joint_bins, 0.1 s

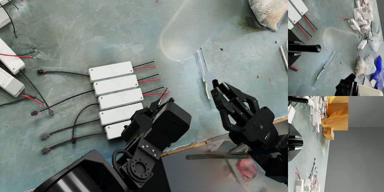R joints 45 -59 29 -115 -15 -41 -26, 258 -189 159, 89 45 -3, 45 -90 0, 12. L joints 8 33 -53 -135 23 45 18, 258 -73 94, 54 -64 -54, -76 -65 1, 12. Camera 188 170 719, 16 -32 -93, -26 -92 28

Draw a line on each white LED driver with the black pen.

128 128 128 128 128 128 128 0 128 128 128 129 128 127 128 0
